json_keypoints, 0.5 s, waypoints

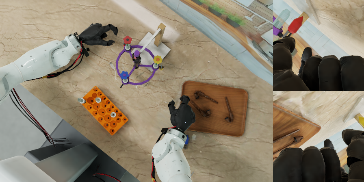R 529 -209 83, 37 76 -54, -86 50 10, 27, tips -29 -116 187, -10 -155 199, -24 -119 109, -11 -114 98, 0 -120 88. L 580 164 91, 28 -92 -26, 95 30 -4, 23, tips -40 137 199, -31 160 193, -32 128 106, -16 126 95, -5 130 83. Camera 352 -123 1292, 9 6 -99, 61 -79 0
{"right": {"points": [484.3, -299.9, 147.7, 549.0, -220.8, 80.7, 508.6, -197.6, 85.5], "thumb": [-28.7, -115.9, 187.0], "index": [-10.5, -154.6, 199.2], "middle": [-24.1, -119.1, 108.5], "ring": [-11.2, -113.6, 98.4], "little": [0.0, -120.3, 88.3]}, "left": {"points": [546.5, 275.0, 122.1, 600.7, 170.6, 89.8, 560.0, 157.7, 91.5], "thumb": [-39.8, 136.7, 199.4], "index": [-31.2, 160.1, 193.0], "middle": [-32.1, 128.1, 105.6], "ring": [-15.8, 126.0, 95.0], "little": [-5.2, 130.3, 83.1]}}

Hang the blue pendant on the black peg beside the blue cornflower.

{"right": {"points": [420.6, -342.9, 160.4, 491.6, -291.7, 74.7, 456.3, -257.9, 79.8], "thumb": [-28.0, -116.5, 186.8]}, "left": {"points": [546.5, 274.7, 122.1, 601.6, 170.7, 89.8, 559.1, 157.2, 91.6], "thumb": [-39.2, 136.4, 199.7], "index": [-30.9, 159.6, 192.8]}}
